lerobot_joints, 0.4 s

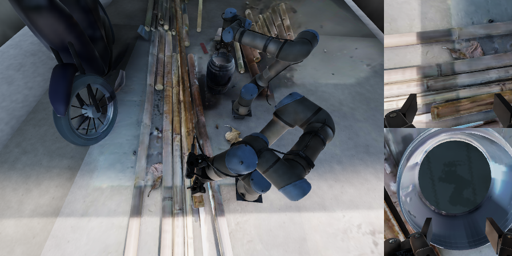R joints -125 -71 -113 -86 90 64, 211 -639 386, 0 0 -100, -98 17 0, 66. L joints -45 -54 -110 -85 70 39, 375 388 526, 48 -1 -88, 1 -100 1, 88. Camera 355 541 1191, 4 -50 -86, -100 -9 0
{"right_j1.pos": -125.4, "right_j2.pos": -71.2, "right_j3.pos": -112.8, "right_j4.pos": -86.0, "right_j5.pos": 90.2, "right_j6.pos": 63.8, "right_grip.pos": 75, "left_j1.pos": -45.3, "left_j2.pos": -53.8, "left_j3.pos": -110.5, "left_j4.pos": -84.7, "left_j5.pos": 70.2, "left_j6.pos": 39.4, "left_grip.pos": 100}

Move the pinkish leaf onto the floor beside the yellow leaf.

{"right_j1.pos": -112.9, "right_j2.pos": -70.3, "right_j3.pos": -103.6, "right_j4.pos": -96.0, "right_j5.pos": 90.3, "right_j6.pos": 76.3, "right_grip.pos": 76, "left_j1.pos": -45.3, "left_j2.pos": -53.8, "left_j3.pos": -110.5, "left_j4.pos": -84.7, "left_j5.pos": 70.2, "left_j6.pos": 39.4, "left_grip.pos": 100}
